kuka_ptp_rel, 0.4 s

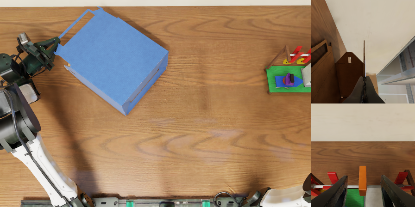R joints -40 98 71 -4 -36 -19, 434 -490 225, 91 0 -42, 0 -100 -1, 42. L joints 28 137 77 61 67 -91, 535 368 120, 79 -62 -1, 2 1 100, 3. Camera 53 36 883, 32 0 -95, 0 -100 0

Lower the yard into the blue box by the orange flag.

R: PTP_REL {A1 -0.01, A2 -0.11, A3 -0.36, A4 0.07, A5 -0.04, A6 -0.01}
R: GRIP(41.7)
L: PTP_REL {A1 0.00, A2 0.08, A3 0.00, A4 0.00, A5 -0.05, A6 0.04}
L: GRIP(0.0)
